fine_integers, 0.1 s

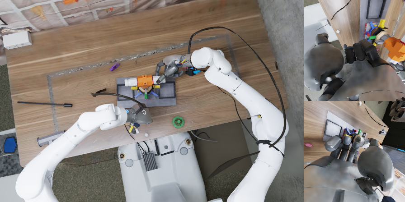R 569 -73 242, -54 60 -59, -69 8 72, 48, tips -55 -130 241, -52 -190 240, -11 -127 172, 11 -127 167, 23 -134 139. L 379 62 197, -5 34 -94, 43 -84 -33, 61, tips -80 130 220, -80 205 221, -32 148 127, -13 151 125, 2 166 111. Camera 290 20 1384, 16 -3 -99, -21 -98 0
56936,-7326,24168,15381,-22261,-13562,4822,-5485,-12971,24065,-5186,-19046,24029,-1075,-12721,17247,1071,-12661,16669,2283,-13390,13942,37930,6167,19690,-27158,-6332,-348,6102,-8023,12990,22023,-8022,20481,22140,-3200,14792,12739,-1306,15067,12541,193,16576,11126

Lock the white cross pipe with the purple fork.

56880,-7122,24094,15402,-22225,-13550,5023,-5469,-12999,24063,-5170,-19009,24026,-1075,-12721,17246,1071,-12661,16669,2283,-13390,13941,37936,6173,19686,-27151,-6336,-354,6276,-7995,13063,22029,-8001,20431,22146,-3200,14792,12738,-1308,15074,12531,192,16578,11125
